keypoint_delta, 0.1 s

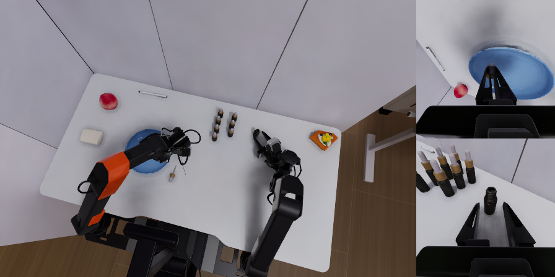R 221 987 332, -44 20 87, 89 -1 45, 40. L -180 962 279, -16 91 38, -13 36 -92, 5. Camera 1021, 0 95 31, 100 0 0

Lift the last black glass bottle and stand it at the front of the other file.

R495507510509501505487501494 L498492494514498511511500501
